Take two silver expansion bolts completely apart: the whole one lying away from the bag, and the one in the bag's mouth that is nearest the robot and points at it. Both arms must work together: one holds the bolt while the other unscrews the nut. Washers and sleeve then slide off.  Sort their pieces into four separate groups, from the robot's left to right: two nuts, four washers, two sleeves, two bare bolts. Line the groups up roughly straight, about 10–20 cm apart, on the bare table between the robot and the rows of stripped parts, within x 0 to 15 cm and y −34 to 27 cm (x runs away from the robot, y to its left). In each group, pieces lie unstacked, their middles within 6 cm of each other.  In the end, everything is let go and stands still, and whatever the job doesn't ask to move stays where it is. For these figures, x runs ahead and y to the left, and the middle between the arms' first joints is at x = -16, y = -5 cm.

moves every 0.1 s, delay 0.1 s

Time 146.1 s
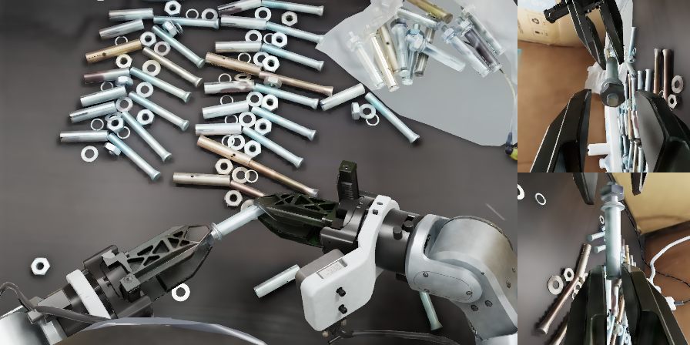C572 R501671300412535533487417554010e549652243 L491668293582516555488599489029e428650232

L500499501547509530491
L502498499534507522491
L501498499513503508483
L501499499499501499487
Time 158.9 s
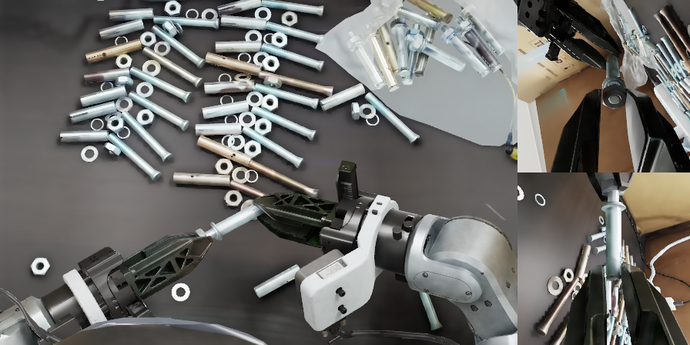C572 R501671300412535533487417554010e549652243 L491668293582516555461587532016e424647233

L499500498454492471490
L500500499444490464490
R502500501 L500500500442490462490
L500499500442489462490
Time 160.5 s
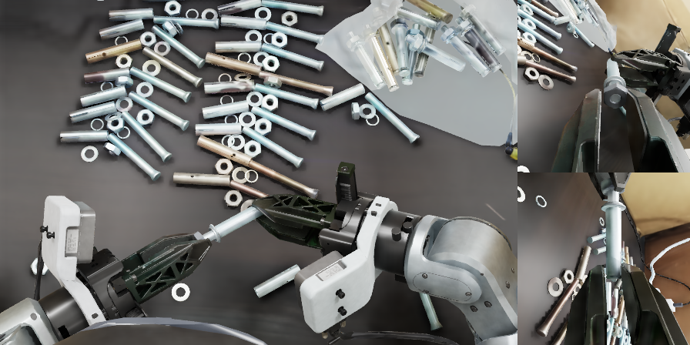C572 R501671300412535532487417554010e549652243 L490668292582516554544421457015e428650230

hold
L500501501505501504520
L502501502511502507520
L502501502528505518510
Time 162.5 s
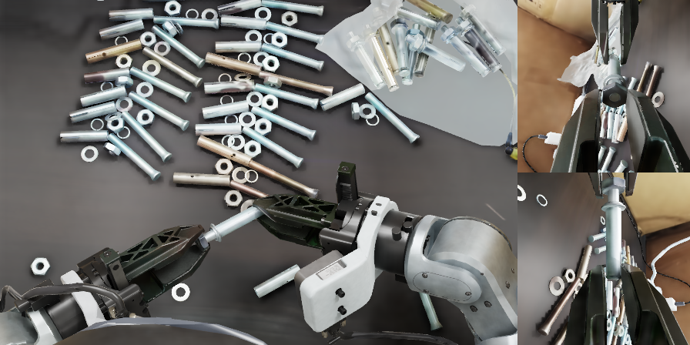C572 R501671300412535532486417554010e549652243 L490668293582517555517584449016e426648232

R502500502 L499498499458493473490
R502500502 L500499500450490468490
R502501501 L500499500448489466490
R502502500 L500500500448490466490
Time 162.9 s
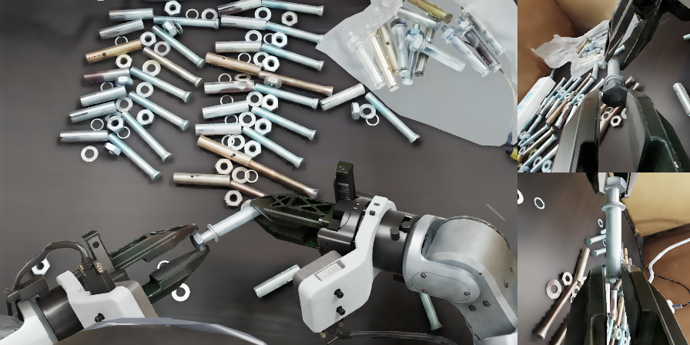C572 R500671300412534532487417554010e549652243 L490668292582517554544543421015e426648231

R502501500 L500500500448490466490
R502501500 L500500500447490467490
L500500500447490467490
L500500500447490467490
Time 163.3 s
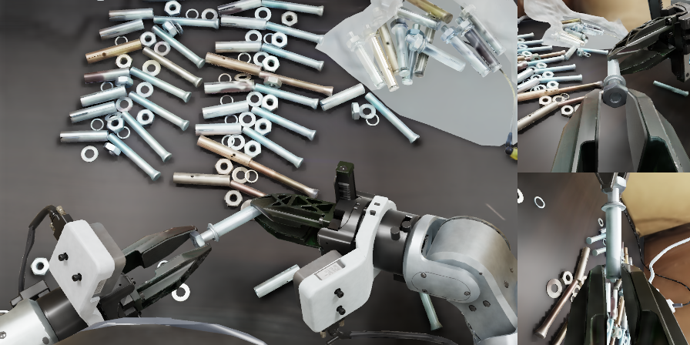C572 R500671300412535532487417554010e549652243 L490668292582516554556470423015e427649229

L500499500448490467490
L499500500466493478490
L499500500483497489490
L499500501496499498490
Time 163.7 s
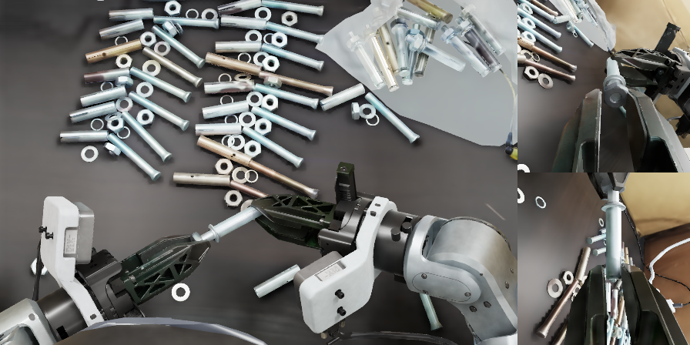C572 R500671300412535532487417554010e549652243 L490668292583516554544421456015e428650229

hold
hold
hold
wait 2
L500501502505500504521
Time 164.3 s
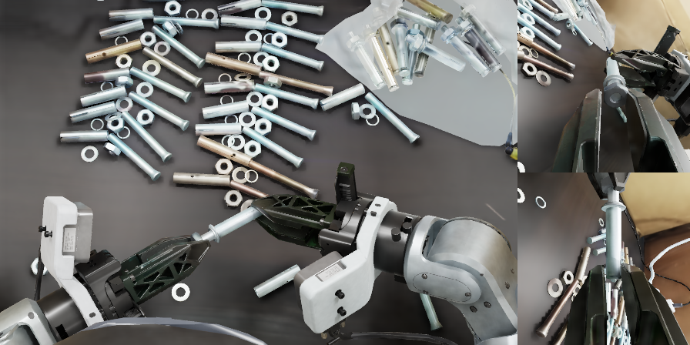C572 R500671300412535532487417554010e549652243 L490668292583516554543420458015e428650229

L502501503510501507521
L502501502529505519510
R495500496 L503500499545510528500
R495500496 L503498498556512534500
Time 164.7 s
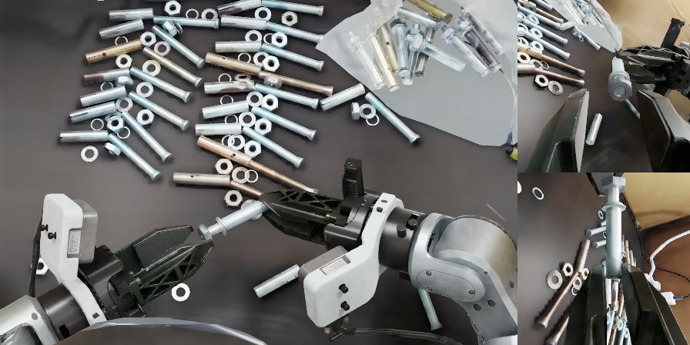C572 R502671301413536534488417555010e549652243 L490669293581518555552435444032e428650230

R496500498 L503498498559513537500
R497500498 L504499497559513537500
L504501496559514538500
L504500496559514538500
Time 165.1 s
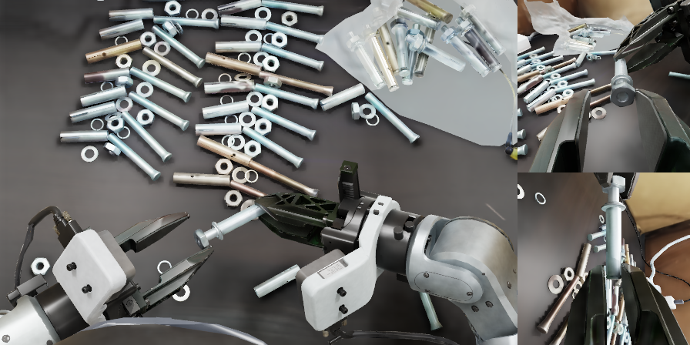C572 R501671300412535533487417554010e549652243 L489668294581516556555510417030e427649230

L504501496559514538500
L504502495558513538500
L504503495558513537500
L503503495558513538500
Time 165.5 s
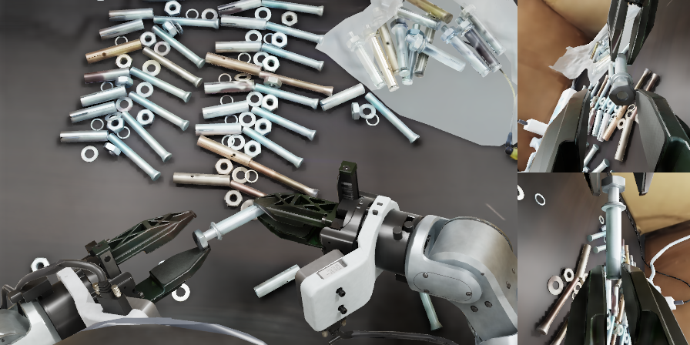C572 R501671300412535533487417554010e549652243 L490667294581516556523580444030e426648232

L503502497558513538500
L502501498558512538500
L502499500559512538500
L502500499547509530490
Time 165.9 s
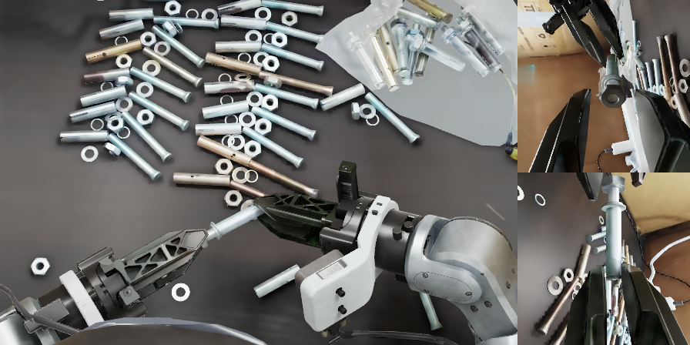C572 R501671300412535533487417554010e549652243 L490668293582516555476597507030e425647233

L503500498533507521490
L502499499512503507482
L502500498497501498487
L500501498487498492493
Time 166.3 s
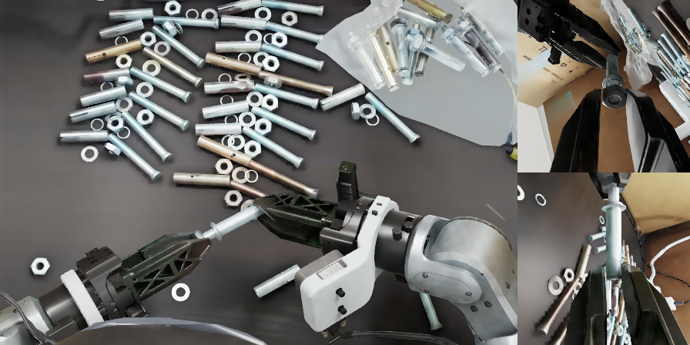C572 R501671300412535533487417554010e549652243 L490668293582516554458581540016e424646233

L498500497482497488494
L498500498467494479494
R501500502 L499501499453491471490
R502500502 L500501500443490464490
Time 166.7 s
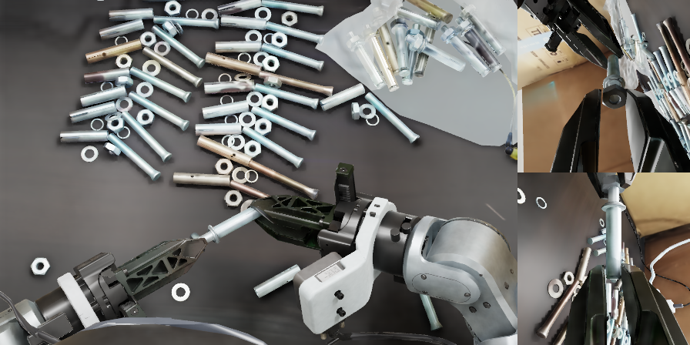C572 R500671300412535532487417554010e549652243 L490668292582516554472595514016e424646233

R502500502 L501500500441489463490
R502500502 L500500500441489462490
R502500501 L500500500441488462490
L500501500441488462490
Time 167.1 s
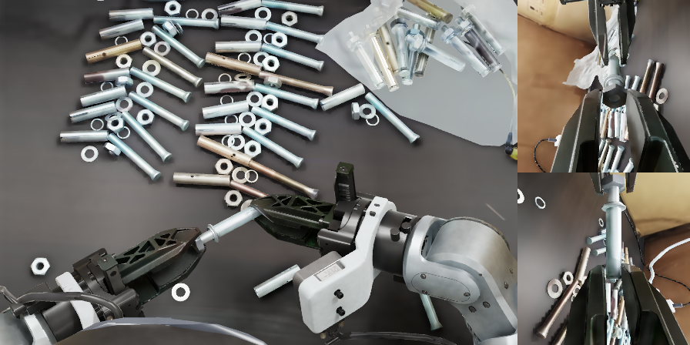C572 R500671300412535532487417554010e549652243 L490668292582517554516585449016e425647232

R502501501 L501501500440489462490
L501501500440489462490
L501501500440489462490
L500501499441489462490
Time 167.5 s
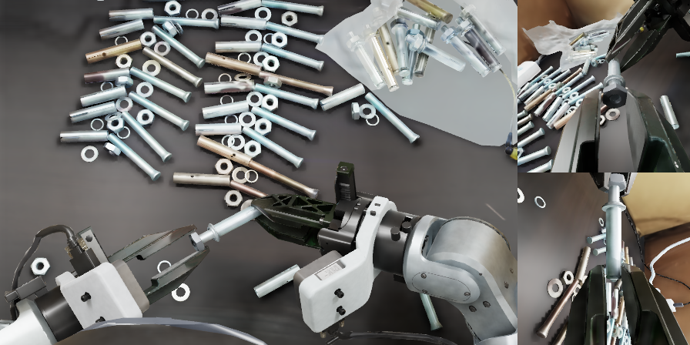C572 R501671300412535533487417554010e549652243 L489668293582517555552519417016e426648230

R498499499 L503499497442490462490
R497499498 L504498497442490461490
R497499498 L504497497441490461490
R497499498 L504497498441490461490
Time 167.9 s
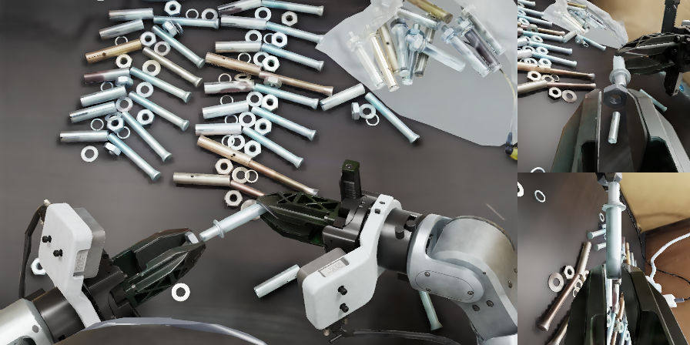C572 R501671301413536534487417555010e549652243 L489669293581518555554441440015e427649229

R498499499 L503497498442490461490
R498500499 L502498499462493474490
L502497499482497486490
L501498500496499496490
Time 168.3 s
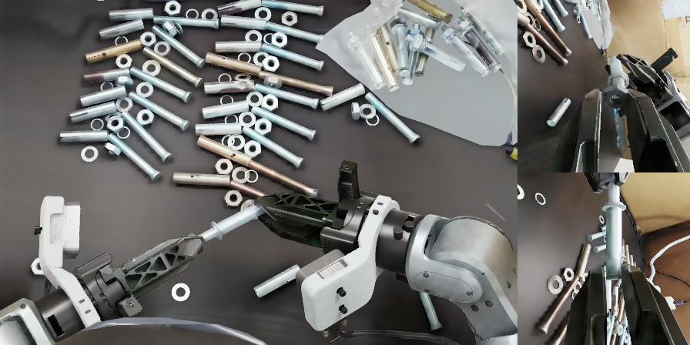C572 R501671300412535533487417554010e549652243 L489669292582517554527404489015e428650230

L502499500
L501499501
L502498500
hold
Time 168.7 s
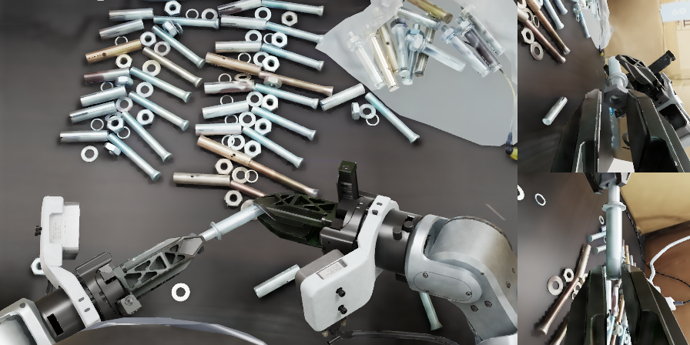C572 R501671300412535533487417554010e549652243 L489668292582517554525404492015e428650230

L499499499
L497499498
L497498498
L498498499
L500498499
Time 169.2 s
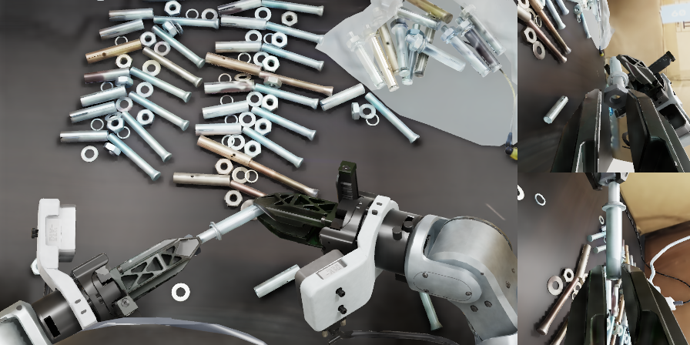C572 R501671300412535533487417554010e549652243 L489668292582517555525403492015e428649229

hold
hold
L493498495507502504490
L486497491513503508490
L477503491515504515490
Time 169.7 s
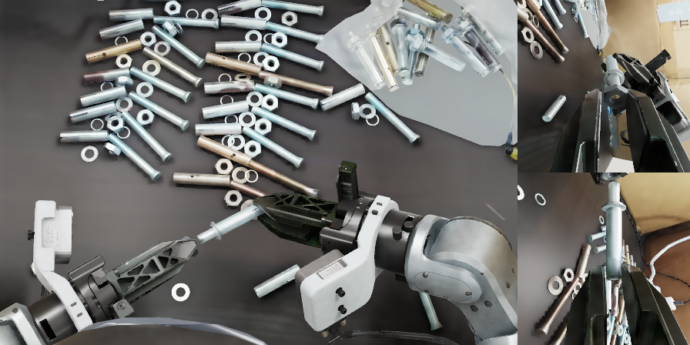C572 R501671300412535533487417554010e549652243 L487668290582516554526404489015e426648228

L474506495514504518490
L472510498512504521490
L471511500512504521490
L470512500512504521490
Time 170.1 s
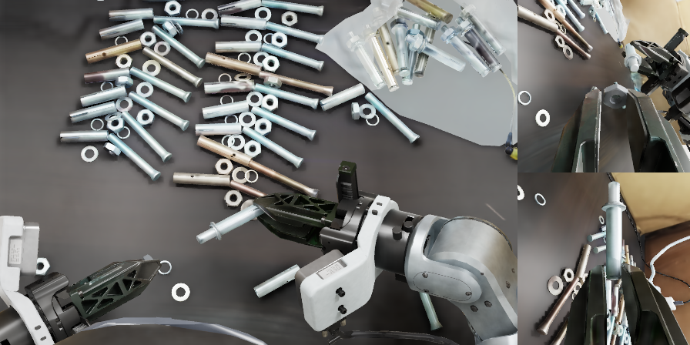C572 R501671300412535533487417554010e549652243 L479670288581526553544414474015e422642225

L470513500511504521490
L469514500511504522490
L468514501511504522490
L467514501511503522490
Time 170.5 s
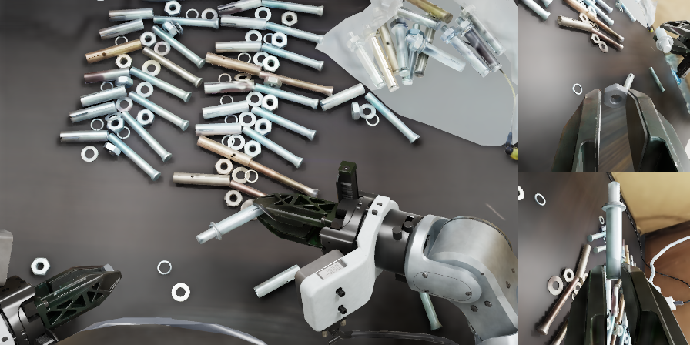C572 R501671300412535533487417554010e549652243 L470675286576539552561430462015e419636224

L467514501511503522490e498491493
L467514501512504523490
L466514501512504523490
L466515501511504523490
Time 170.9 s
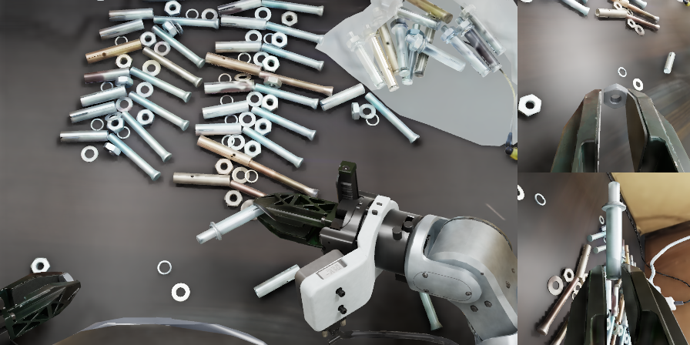C572 R501671300412535533487417554010e549652243 L460679285568550554574452452015e418633222

L468513501510503521490
L476509501508503516490
L479509501507502514490
L482509501506502513490
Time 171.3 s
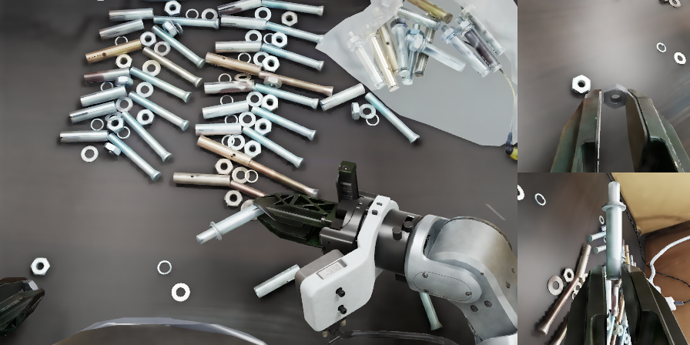C572 R501671300412535533487417554010e549652243 L451683285558558557580473446015e417631220

L482510500505502513490
L485509499504501511490
L489507499503501507490
L492508499503501507490
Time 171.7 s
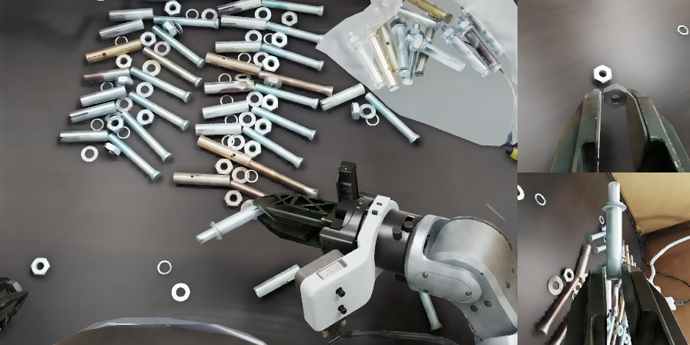C572 R501671300412535533487417554010e549652243 L447685285553561559580486442015e417631220

L494510499503501508490
L495511499504501509490
L495511499504501509490
L496510499503501508490
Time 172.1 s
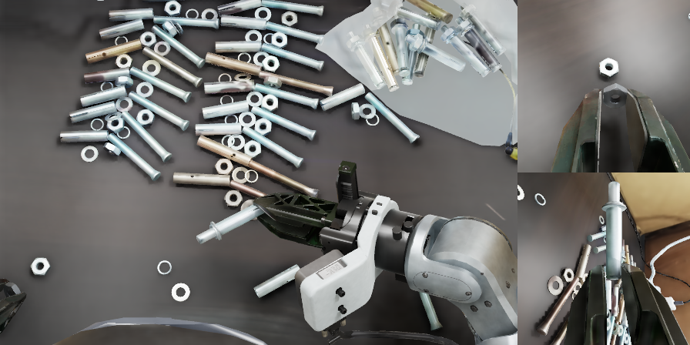C572 R501671300412535533487417554010e549652243 L446687285549563560580494441015e418632219

L496507499502500505490
L496504499501500503490
L496503499
L496503499
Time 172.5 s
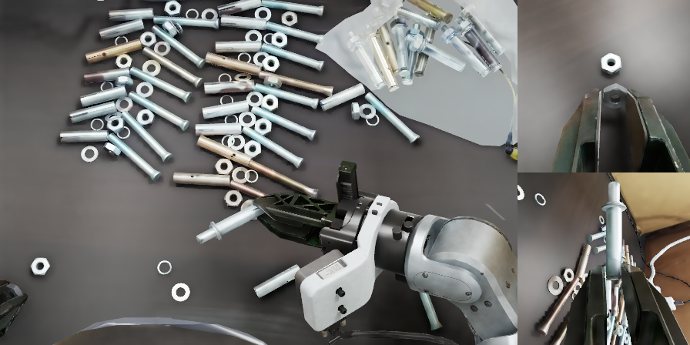C572 R501671300412535533487417554010e549652243 L446689285547563561580498440015e418632219

L496503499
L497502499
hold
hold
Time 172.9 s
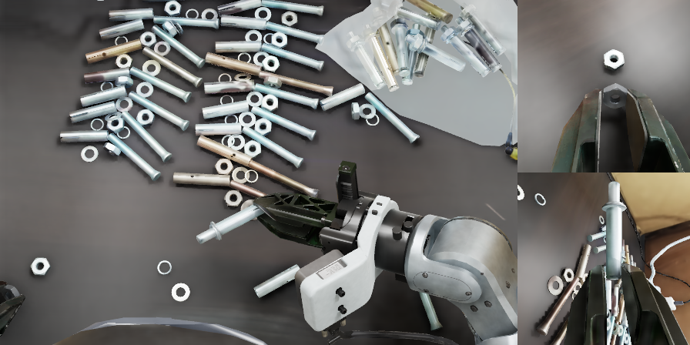C572 R501671300412535533487417554010e549652243 L445689285547564561580499440015e418632219

hold
L500500500500500500514
L500500500500500500509
L500500500500500500506
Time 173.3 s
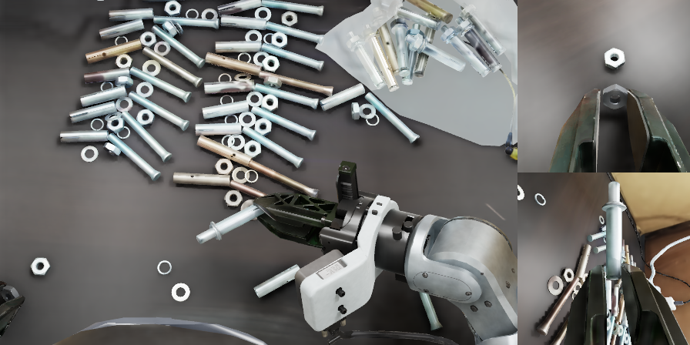C572 R501671300412535533487417554010e549652243 L445689285546564561580500440021e418632219

hold
hold
hold
L505483499501501499500
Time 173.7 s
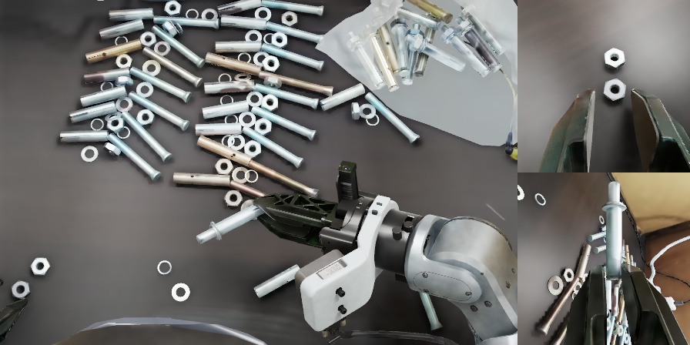C572 R501671300412535533487417554010e549652243 L445689285546564561580500440024e418632219

L509466498502503497500
L524462502506506493500
L535468510510509489500
L534480508509508490500
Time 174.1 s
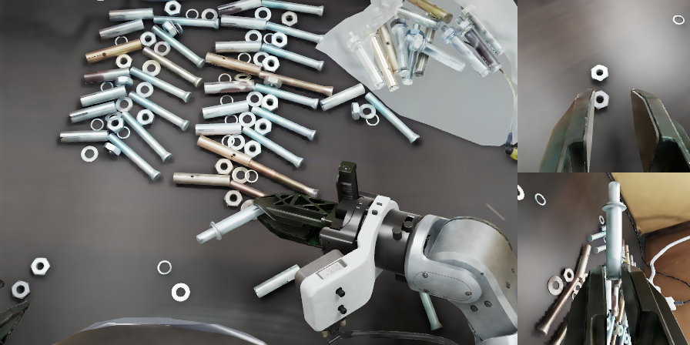C572 R501671300412535533487417554010e549652243 L449681284551561561577499437024e417628218

L535484503508509490500
L538485502508510490500
L535486502507509491500
L536487501507510491500
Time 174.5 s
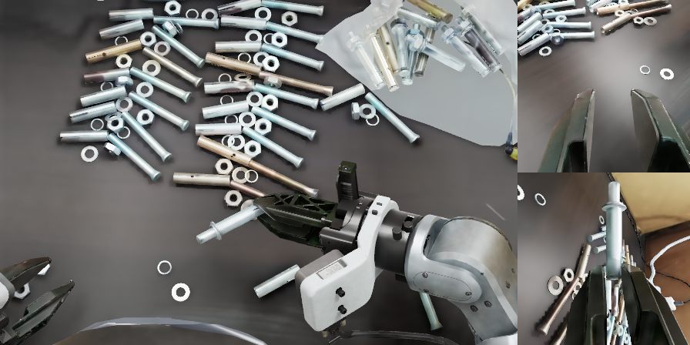C572 R501671300412535533487417554010e549652243 L460675287563547562571498429024e418632219

L538486501507510490500
L534487501507509491500
L535487499507510491500
L535487499507510491500
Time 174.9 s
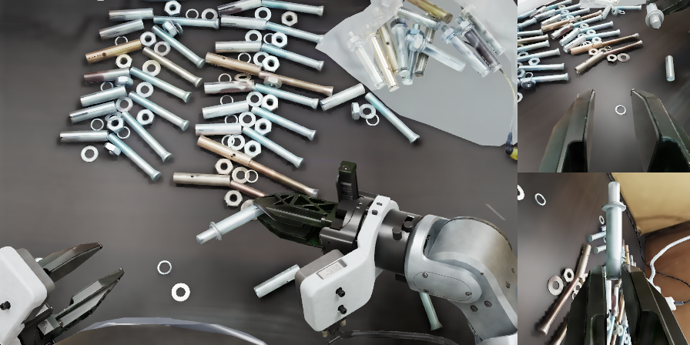C572 R501671300412535533487417554010e549652243 L472671289573535559563498423024e420638222

L534486500507510491500
L528493501504507494500
L523496502503505496500
L520498502502504497500
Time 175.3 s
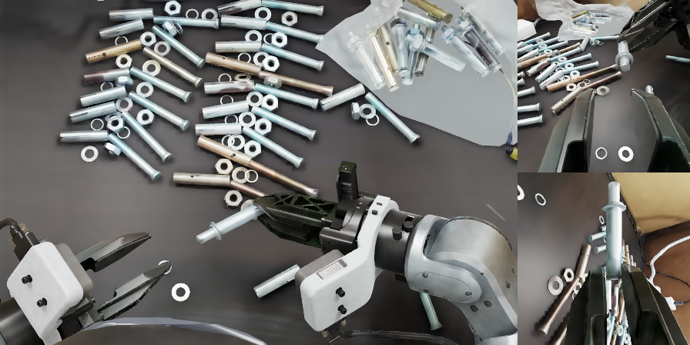C572 R501671300412535533487417554010e549652243 L482667290581523554556499417024e423643225

L515500501501503498500
L510500500
L508501501
L508501502
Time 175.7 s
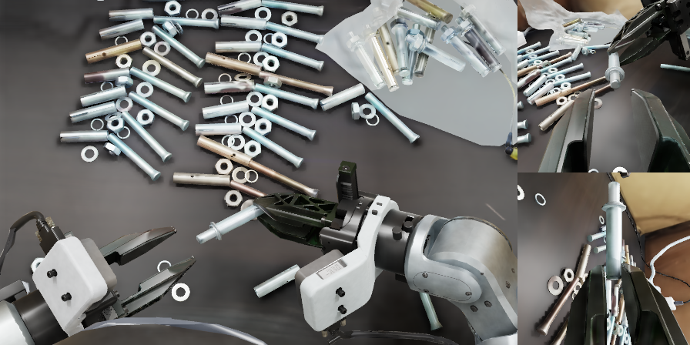C572 R501671300412535533487417554010e549652243 L486667291583521552554499416024e425646228

L509501503
L509501503
L509501503
L508501502
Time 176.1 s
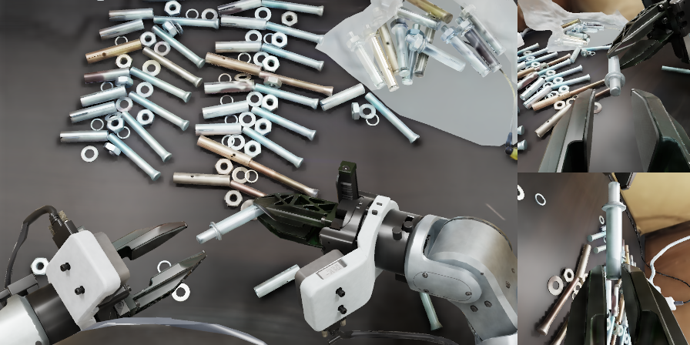C572 R501671300412535533487417554010e549652243 L489667292583520552553499416024e426648229

L505500501
L503499500
L502499499
L502498499
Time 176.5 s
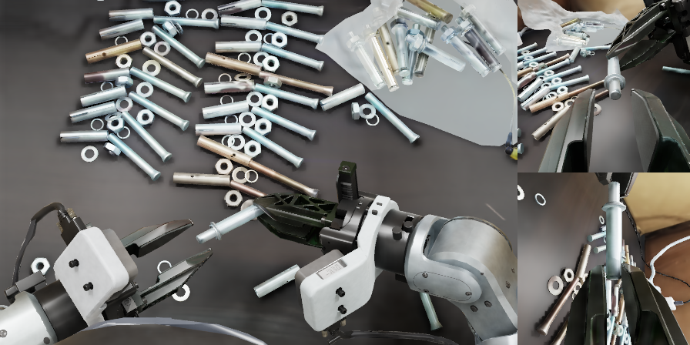C572 R501671300412535533487417554010e549652243 L490668293583521552553499415024e426648230

L503498500
L502498500
L502498500
hold
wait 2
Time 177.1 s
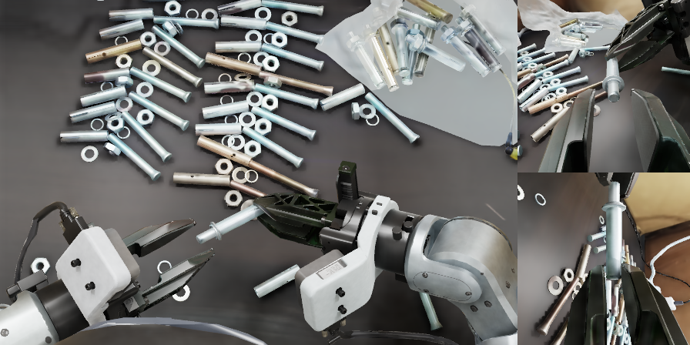C572 R501671300412535533487417554010e549652243 L490668293583521552553499415024e426649231

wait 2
L501502501500501500490
L502503502500502500490
L502504502500502500494
L502504501
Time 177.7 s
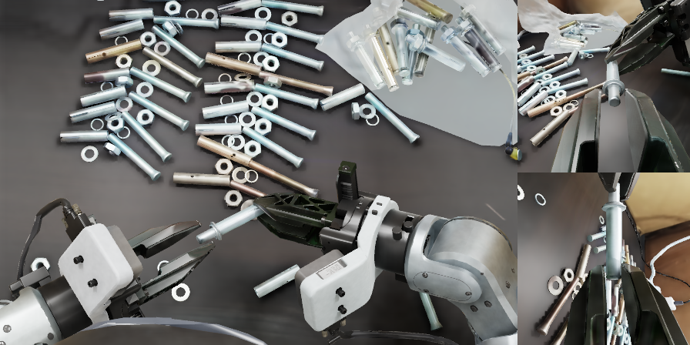C572 R501671300412535533487417554010e549652243 L491668293584520551552499415016e427649231

L502503501
L503502502
L503502502
L502503502
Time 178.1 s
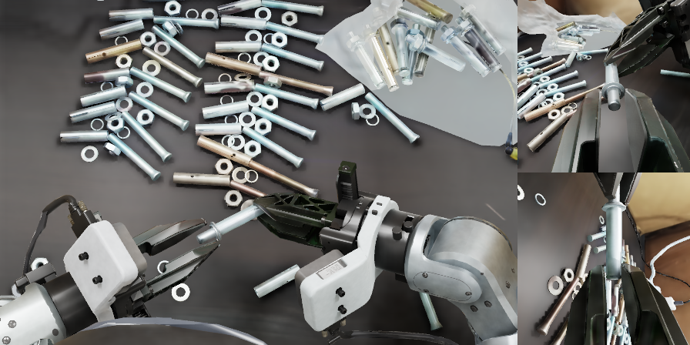C572 R501671300412535533487417554010e549652243 L492668294584519550551499414015e427650232

L501504501
L500503500
L500503500
L500502500
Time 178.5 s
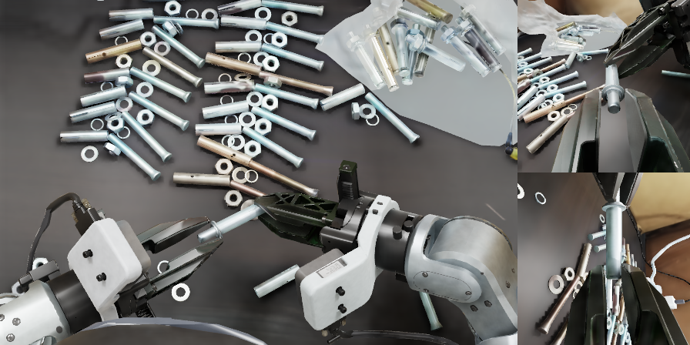C572 R501671301413536533487417555010e549652243 L492668294584520550551499414015e428650233

L500502499
L500502500
L500502500
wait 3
L497501498
L495501497
L495501497
L497499500
R501500502 L500497502
R501501502 L503498504
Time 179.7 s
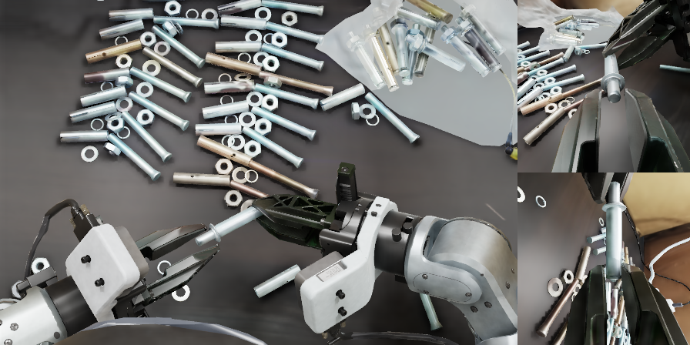C572 R501671300412535532487417553010e549652243 L492670293584521550551498414015e428650232

R501501501 L503497503
L502498502
L501497500
L501496500
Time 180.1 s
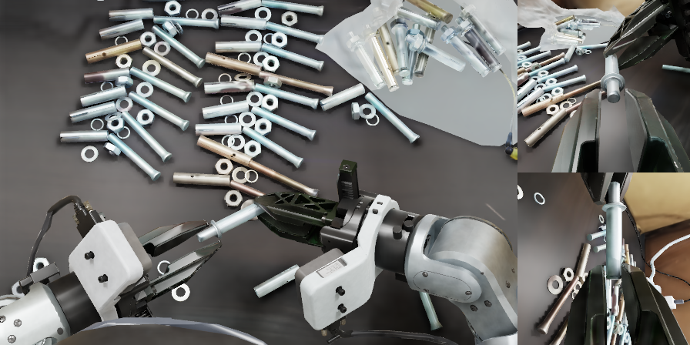C572 R501671301413535533487417555010e549652243 L492670294584521550551499414015e428650232

L501496501
L501496501
L501496500
L501497500
L501497500
L501497500
L500498500
L500498500
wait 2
L498497499
L496495498
L496495499
R501501501 L497497500
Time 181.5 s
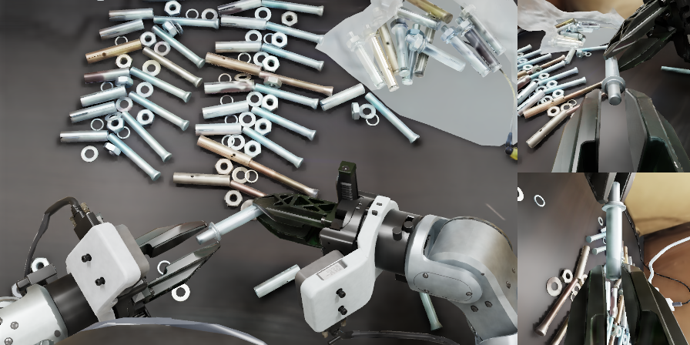C572 R501671300412535532487417554010e549652243 L492668293584520550551500414015e427650232

R502500502 L499504502
R502500502 L502506503
R502500502 L502506503497499502500
L499509501497499502500
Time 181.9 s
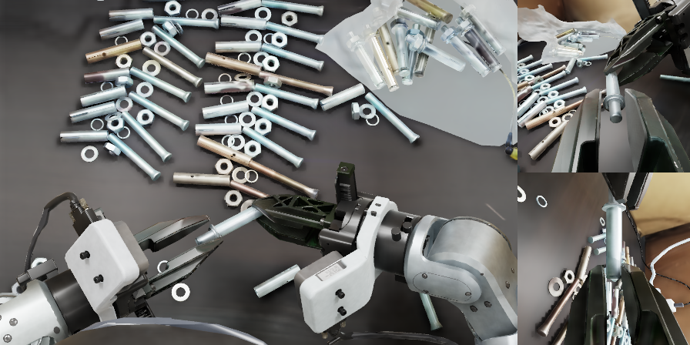C572 R501671300412535532486417554010e549652243 L493666294585518550550501414015e427650233

L497508500497499502500
L498506499
L498507499497499502500
L498507499497499502500
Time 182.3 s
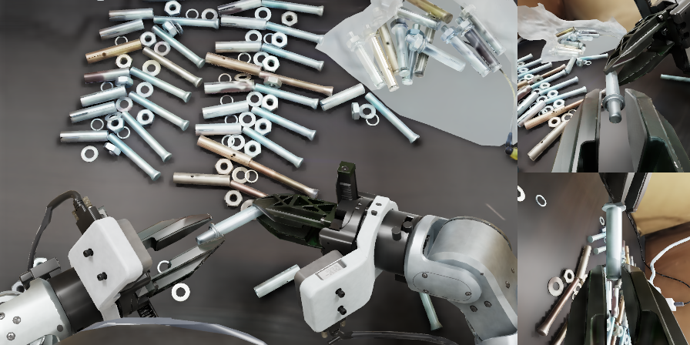C572 R501671300412535532487417554010e549652243 L493667294585518550551501414015e428650233

L498507499498499502500
L498505499
L499504500
L499504500
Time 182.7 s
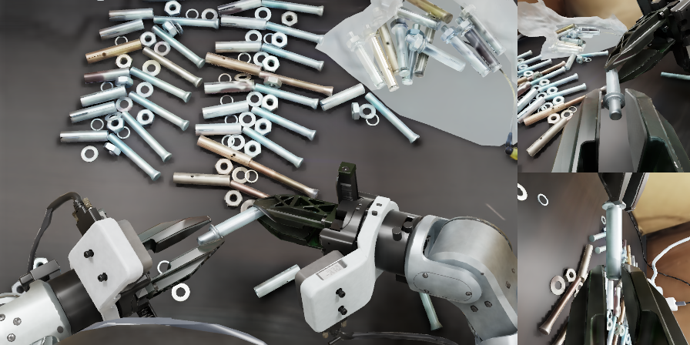C572 R501672300412536532486417555010e549652243 L493667294584519550551500414015e428650233

L499503500
L499503500
L499502500
L499502500
L499502500
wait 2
L497501499
L495500498
L494499497500500500510
L494499497499500500510
L497496499501500499506
R499505497 L501487502504500496500
